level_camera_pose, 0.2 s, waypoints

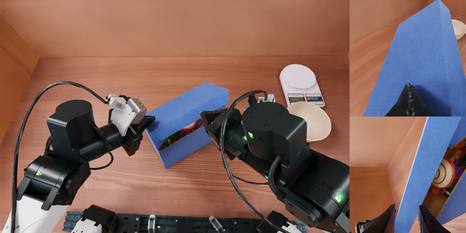R 58 399 190, -49 52 69, 46 83 -30, 25. L -81 438 208, 70 43 57, 63 1 -78, 0. Camera 752, -4 90 44, 100 4 0
R514600297451552569546583470025 L480609302570543557563501422000

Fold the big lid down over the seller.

R512598298457553573528585454030 L481610313560561551565500424000
